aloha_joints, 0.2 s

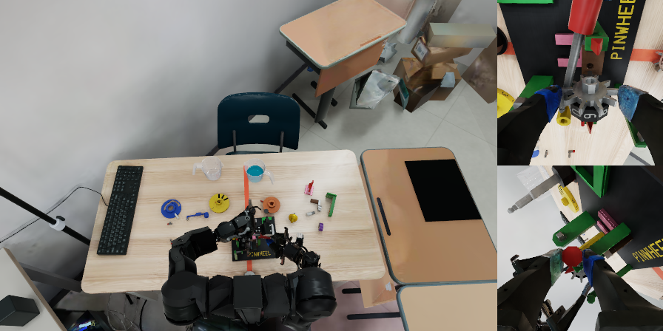R joints -10 -6 24 76 79 -9 -65, 254 -77 87, 61 69 -39, -59 7 -80, 18. L joints -46 -11 77 78 -42 -23 82, 248 5 92, 1 1 -100, -100 -5 -1, 56. Camera -87 -10 1242, 50 0 -87, -3 -100 -2
[-0.806, -0.196, 1.341, 1.356, -0.733, -0.404, 1.438, 0.61, -0.167, -0.096, 0.424, 1.327, 1.388, -0.155, -1.133, 0.20]

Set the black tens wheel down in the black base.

[-0.806, -0.196, 1.341, 1.356, -0.735, -0.404, 1.438, 0.47, -0.170, -0.106, 0.418, 1.339, 1.378, -0.148, -1.123, 0.04]
